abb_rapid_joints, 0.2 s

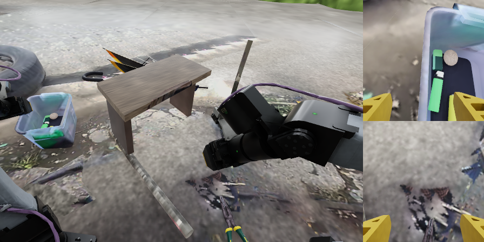R joints 55 69 60 -50 15 22, 208 -91 195, 51 27 -82, 47 -88 1, 60. L joints 48 102 70 -12 16 8, 355 637 139, 66 33 -68, 51 -86 8, 53. Camera -101 -1 556, 76 5 -65, 10 -99 4
T_ROB_R: MoveAbsJ [54.7,68.7,60.4,-49.6,15.2,22.1], vmax, fine, tool0;
T_ROB_R: g_MoveTo 59.8;
T_ROB_L: MoveAbsJ [47.9,102.2,70.0,-12.3,15.7,8.4], vmax, fine, tool0;
T_ROB_L: g_MoveTo 52.5;

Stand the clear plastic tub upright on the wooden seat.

T_ROB_R: g_MoveTo 60.4;
T_ROB_L: MoveAbsJ [47.9,104.8,67.0,-7.0,17.0,9.8], vmax, fine, tool0;
T_ROB_L: g_MoveTo 51.3;
